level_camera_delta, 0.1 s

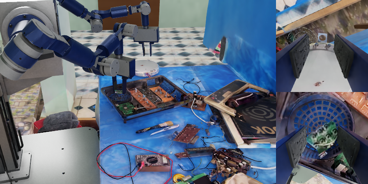R -84 649 1202, 0 100 0, 86 0 -51, 46. L 67 636 1664, 10 99 9, 96 -7 -25, 36. Camera 704, 0 48 88, 100 -1 0

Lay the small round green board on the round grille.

R500520500499501501483 L505522511500500500498
